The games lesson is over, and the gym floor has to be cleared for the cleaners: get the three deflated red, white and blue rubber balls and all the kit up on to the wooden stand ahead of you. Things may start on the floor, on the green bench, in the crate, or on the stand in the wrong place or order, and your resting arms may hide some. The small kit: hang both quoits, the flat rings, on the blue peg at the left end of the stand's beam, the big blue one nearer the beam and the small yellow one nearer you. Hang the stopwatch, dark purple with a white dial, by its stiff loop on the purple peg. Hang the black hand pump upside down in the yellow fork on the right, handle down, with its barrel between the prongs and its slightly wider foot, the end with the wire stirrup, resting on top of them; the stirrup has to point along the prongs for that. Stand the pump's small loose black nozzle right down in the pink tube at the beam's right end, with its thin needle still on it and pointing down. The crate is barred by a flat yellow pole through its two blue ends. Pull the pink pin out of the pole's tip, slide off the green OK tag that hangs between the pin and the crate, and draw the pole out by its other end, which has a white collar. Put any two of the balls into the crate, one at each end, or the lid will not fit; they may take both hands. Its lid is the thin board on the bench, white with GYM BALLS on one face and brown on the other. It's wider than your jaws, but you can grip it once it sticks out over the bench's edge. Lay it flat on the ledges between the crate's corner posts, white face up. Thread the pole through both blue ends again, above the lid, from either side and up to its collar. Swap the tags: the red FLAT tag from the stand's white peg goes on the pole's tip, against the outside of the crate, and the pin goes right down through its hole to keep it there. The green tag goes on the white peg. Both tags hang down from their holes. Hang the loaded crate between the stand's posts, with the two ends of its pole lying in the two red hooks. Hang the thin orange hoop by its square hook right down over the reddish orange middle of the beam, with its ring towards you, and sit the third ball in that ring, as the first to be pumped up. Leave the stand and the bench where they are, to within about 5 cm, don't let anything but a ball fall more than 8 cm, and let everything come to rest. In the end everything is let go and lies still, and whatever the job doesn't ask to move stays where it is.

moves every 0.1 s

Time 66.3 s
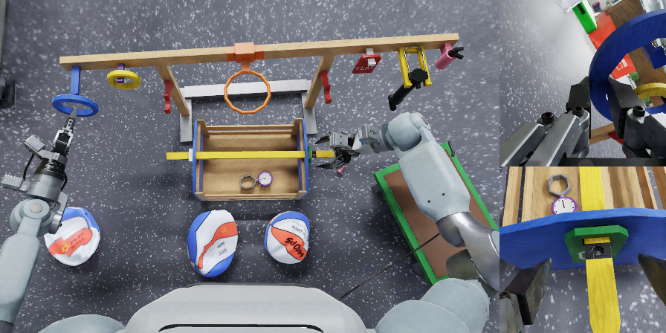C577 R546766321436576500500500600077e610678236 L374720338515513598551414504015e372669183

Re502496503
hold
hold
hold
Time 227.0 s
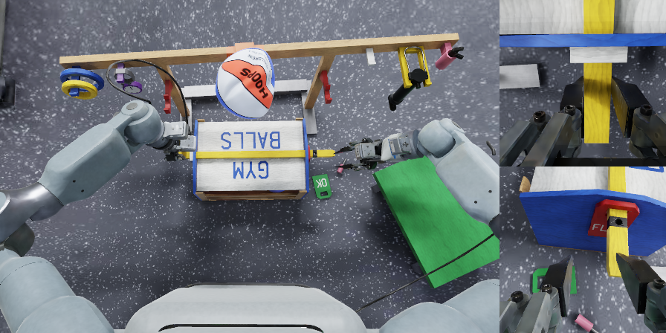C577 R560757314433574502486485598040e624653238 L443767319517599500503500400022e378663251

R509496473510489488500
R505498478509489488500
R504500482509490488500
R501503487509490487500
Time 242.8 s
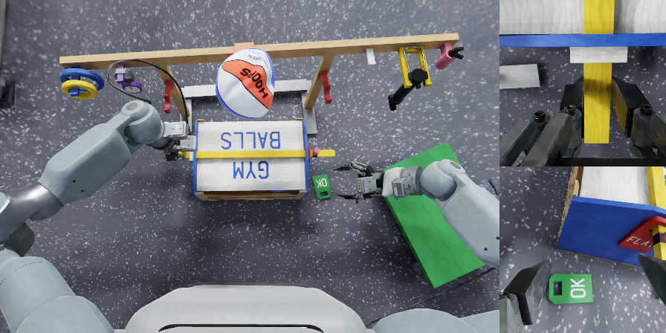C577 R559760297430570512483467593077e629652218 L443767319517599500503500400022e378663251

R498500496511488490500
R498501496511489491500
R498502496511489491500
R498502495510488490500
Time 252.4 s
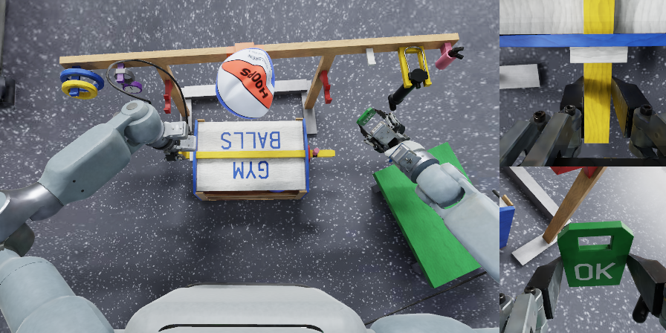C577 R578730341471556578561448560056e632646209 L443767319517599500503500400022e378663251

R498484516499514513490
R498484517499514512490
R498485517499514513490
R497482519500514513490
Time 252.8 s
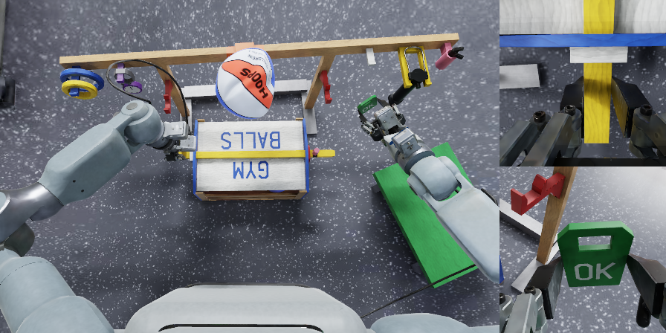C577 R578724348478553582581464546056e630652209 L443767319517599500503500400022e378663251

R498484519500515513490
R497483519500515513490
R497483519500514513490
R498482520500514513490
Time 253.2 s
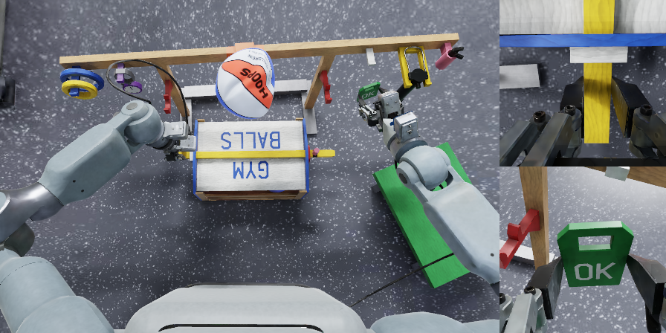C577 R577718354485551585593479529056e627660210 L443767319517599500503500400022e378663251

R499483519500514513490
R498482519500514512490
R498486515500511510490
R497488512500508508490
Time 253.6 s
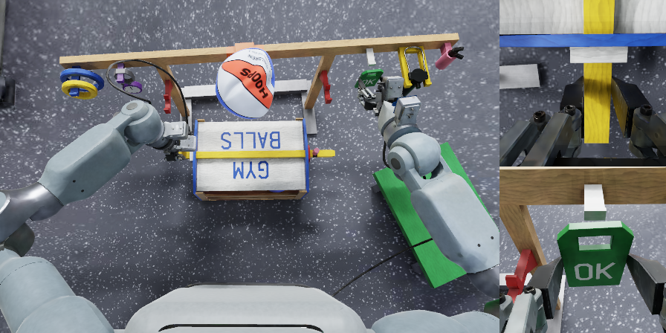C577 R577712361493550586600497509056e621671214 L443767319517599500503500400022e378663251

R500494506500505504490e498503507
R500497503e502497504
hold
R499502499
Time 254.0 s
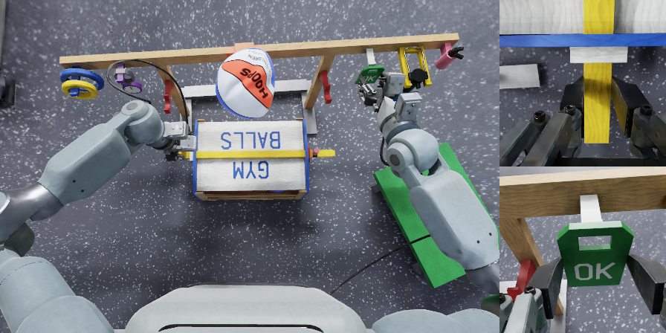C577 R577711363495550587600500506056e620672216 L443767319517599500503500400022e378663251

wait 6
R499500505499499499490
R499500511
R500499514
R500501513e501496513
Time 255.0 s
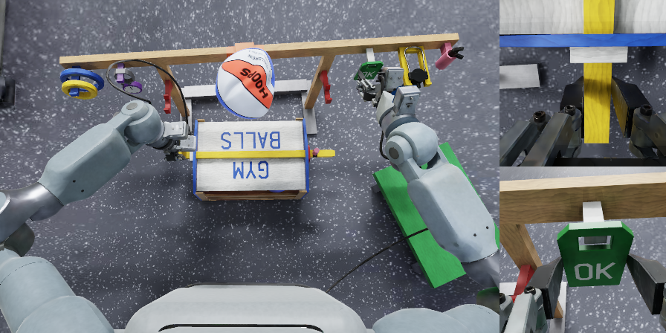C577 R576711366494550586600499507056e619672219 L443767319517599500503500400022e378663251

R500501508e505491510
R501500507
R501501508
R500501508
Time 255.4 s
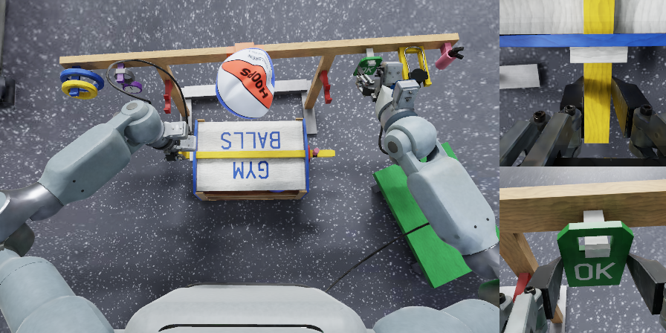C577 R576710369494550586600499507056e619671222 L443767319517599500503500400022e378663251

R500502505e503494507
R500503504e504492506
R502505505
R501506505
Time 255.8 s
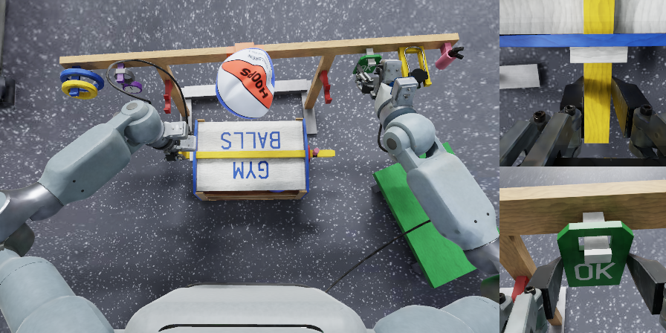C577 R576712371494550586600499507056e620669225 L443767319517599500503500400022e378663251

R500504503
R500501502
hold
hold
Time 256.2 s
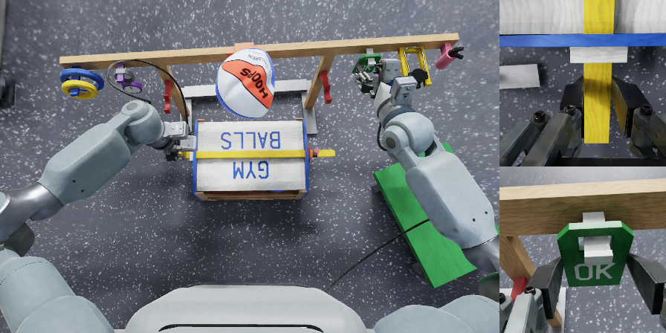C577 R576712372494550586600499507056e619670225 L443767319517599500503500400022e378663251

hold
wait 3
R500501500500500500520 L500500500500500500521
R500501500500500500520 L500500500500500500521
R500500499500500500515 L499501501500500500516
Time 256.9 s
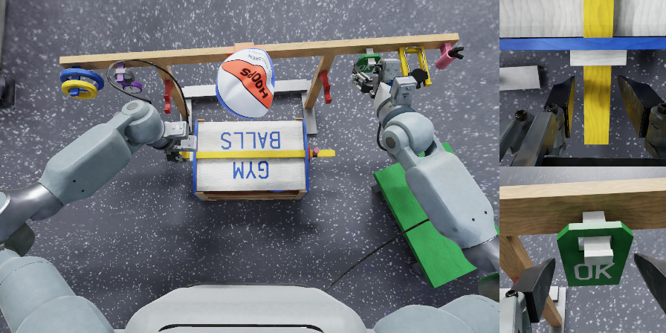C577 R576712372494550586600499507072e619670225 L443767319517599500502500400039e378663251

L498501501
L498501500
L498501500
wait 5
R501495491 L497488500
R501489482 L495476500
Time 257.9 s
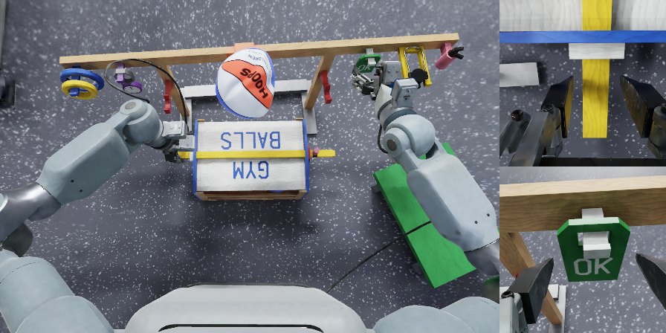C577 R576711369495551586600499507074e621668223 L441765319516599500503499400041e377662250

R500484475 L499467503501501497509
R498482472 L503466503501501494509
R489488475499493498476e517471485 L509476504501501488506
R481494479499487496476e515469491 L515486505501501483500
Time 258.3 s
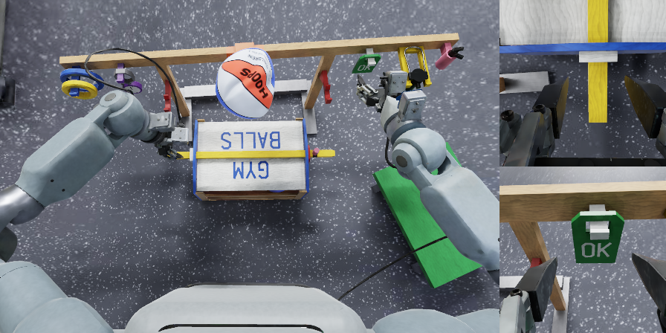C577 R574706360490551585599497513061e627659217 L444753320530596501502501400049e373658247

R477501484498483495483 L515494502500500482500
R474505487497482495500 L514496500500499482500
R475506489497483495500 L518500498500499482500
R476507490497483494500 L520505496499499482500
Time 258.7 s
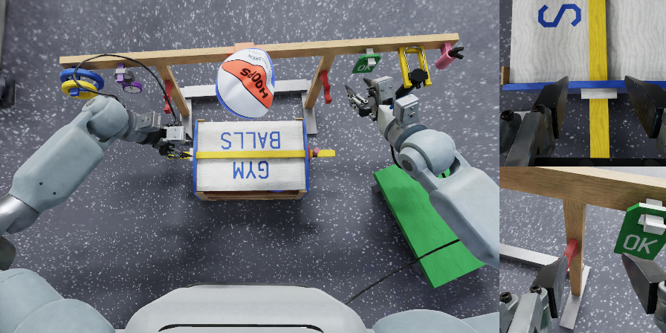C577 R564706354474554580593492535051e630653217 L451751320551586502502501400049e371660243

R477510489496483494500 L523514496499499486500
R478511489496483495500 L524521497499499489500
R480514487496483495500 L523521496499500494500e514522501
R480517486496483495500 L516521498e513518502
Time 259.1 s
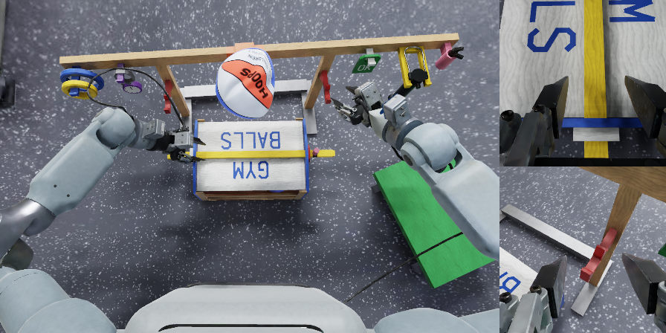C577 R553712348458561567578487562051e630651220 L461759319564577502503500400049e376668242

R479519485495483495500 L511510500
R480520485495483496500e498499515 L504503500
R480520485495483496500e497500517
R481521484495483495500
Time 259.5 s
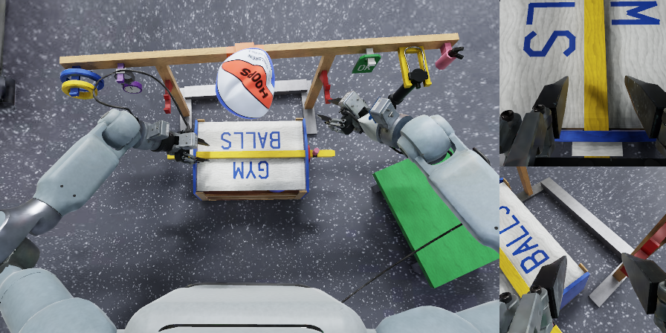C577 R544720341447569549558487580051e628652225 L463761319564577502503500400049e377670242

R480521485495483496500
R481522485495483496500
R484525486496484496500
R485526486496485496500
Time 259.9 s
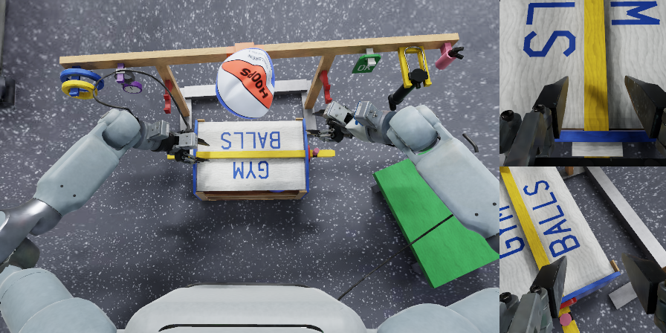C577 R536729333441575531535490593051e625656233 L463761319564577502503500400049e377670242

R488528485495486496500
R488528486495487497500
R491530487496487497500
R492531487496487497500
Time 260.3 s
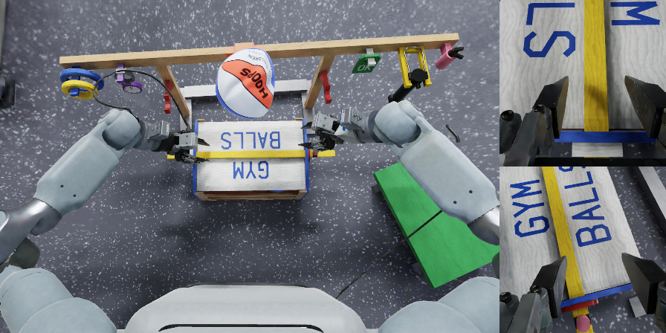C577 R531739328440578516518493598050e621659239 L463761319564576502503500400049e377670242

R493531487495488497500
R492529488496489497500
R496519493498494498500
R495516496498496498500
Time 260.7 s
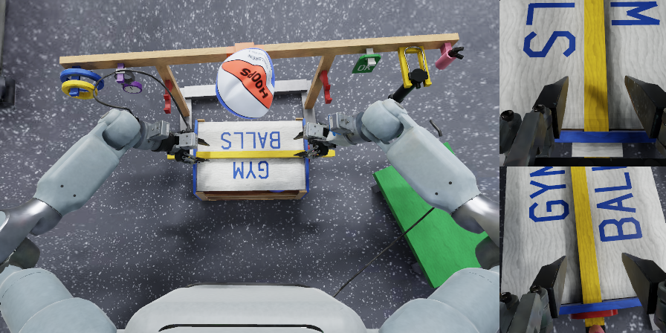C577 R528751323442581503502498600050e616663245 L463761319564576502503500400049e377670242

R494517497498496498500
R492516496498496499500
R496513497
R496510499
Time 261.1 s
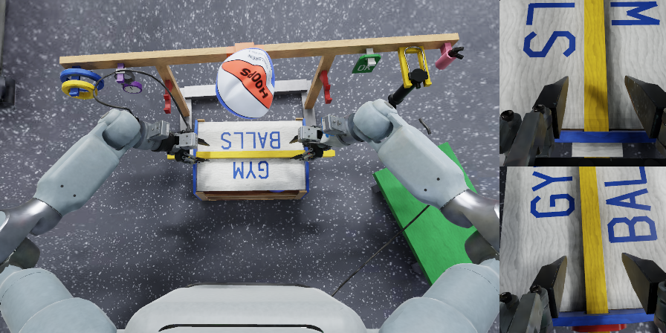C577 R525755321443582499498500600050e613665248 L463761319564576502503500400049e377670242

R495509499
R496509499
R496508499
R496508499
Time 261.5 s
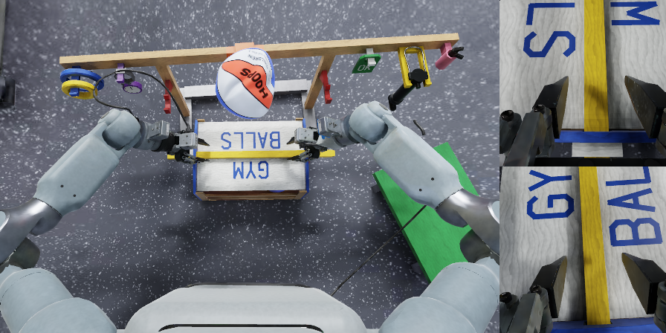C577 R523758321443582499498500600050e612667249 L463761319564576502503500400049e377670242

R496508499
R498506499
R500504499
R500502500
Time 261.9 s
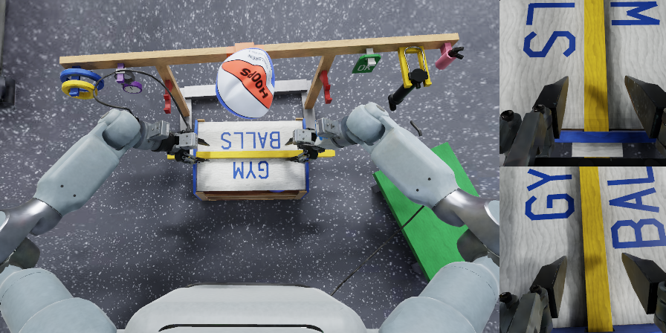C577 R522760321443582499498500600050e611668249 L463761319564576502503500400049e377670242

hold
hold
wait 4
R497506500 L504506500
R494511501 L509512500
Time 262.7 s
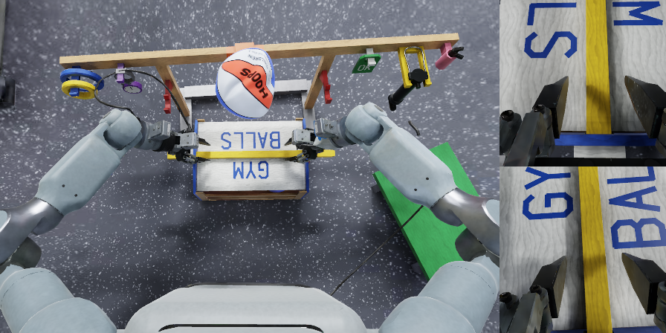C577 R522762321443582499498500600050e610668250 L464762320564577502503500400049e378671243

R492514500 L511515498
R492514500 L510515498
R496509499500499500460 L505509499500500500460
R499503499500499500460 L501503499500500500460
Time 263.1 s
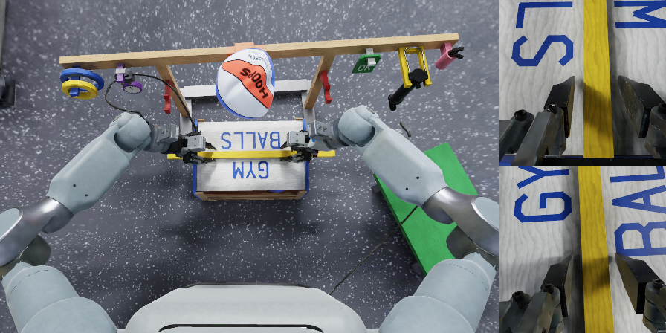C577 R519766321443582499497500600030e607670251 L468766319564576502503500400030e381673244

R501501500500500500461 L499501500500500500462
R500500499500500500479 L499500500500500500479
R500500499500500500479 L499500500500500500479
R500500500500500500479 L499500500500500500479
R500491500 L499492500
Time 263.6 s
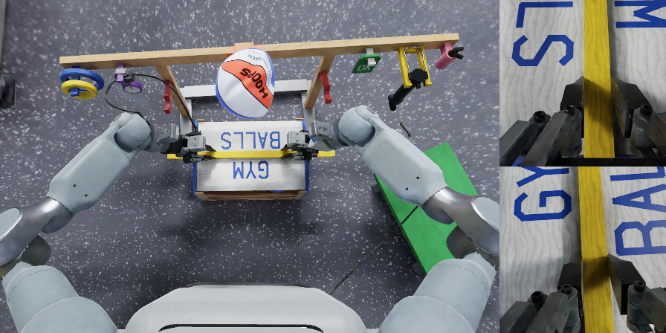C577 R519766321443582499497500600022e607670251 L468766319564576502503500400022e381673244

R500483500 L499483500
R500477501 L499477502
R500473505 L500473506
R500480507 L500480508
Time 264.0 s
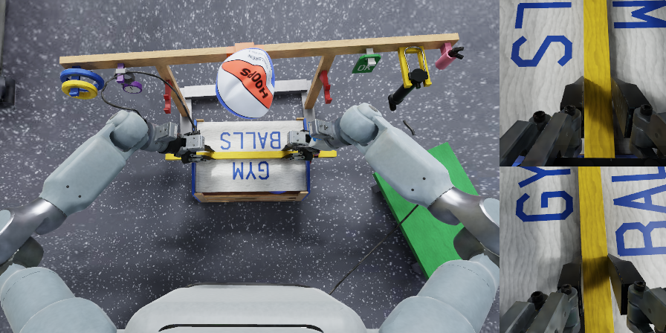C577 R519760320444583498497501600022e610668250 L468760318564577500502499400022e378671243

R500488507 L500488507
R500493505 L499493506
R500493505 L500493506
R500494505 L499494506
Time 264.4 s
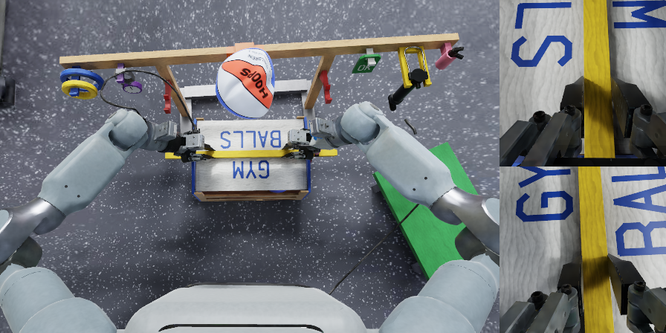C577 R519759320444582498497501600022e610668250 L468759318564577501502499400022e378670243

R500495505 L499494506
R500497503 L499496504
L499497502
L499498501
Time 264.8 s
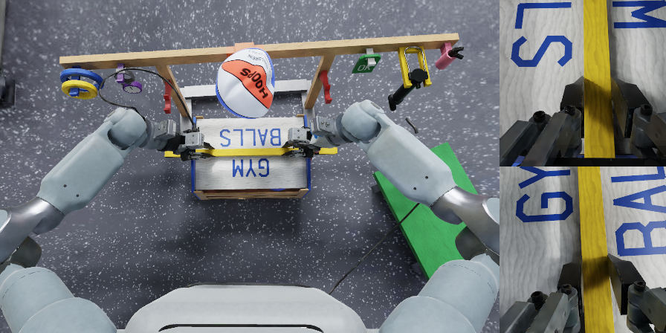C577 R519758321443582498497500600022e610667250 L467758319564576501503500400022e378670243

L500499501
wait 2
R500487503 L499487504
R499475507 L499474506
R498463512501498500490 L498463509501498500490
R499459513 L498459510
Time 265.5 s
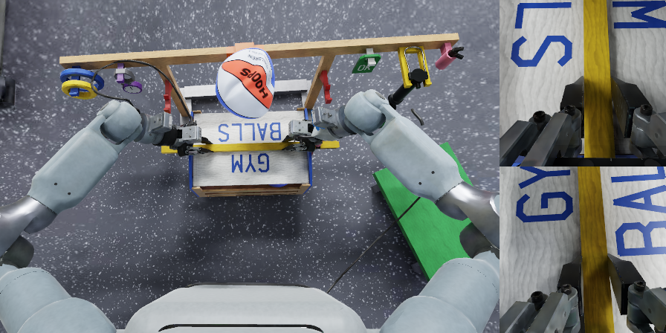C577 R519747324443582497496500600022e611664252 L467748321564576502504499400022e375666243

R499458512500498500490 L499457510501498500490
R499458512 L498457509
R498459514500499500490 L498458511501498500490
R498460516501499500490 L498459514
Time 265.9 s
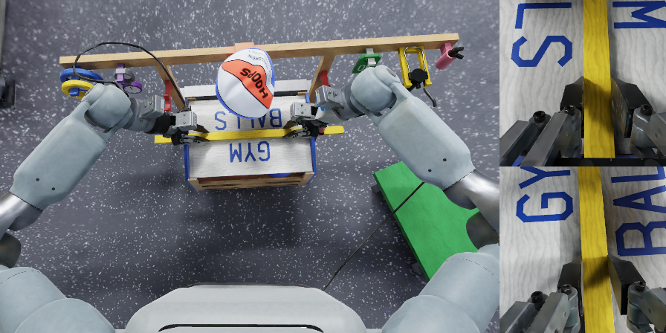C577 R518730328443582496493501600022e611659257 L466731324564576503506499400022e373662245

R498469523 L498468521
R498477529 L498477528e509500516
R499489533500500500490 L498489532e514503520
R499495534 L498495532500499500490
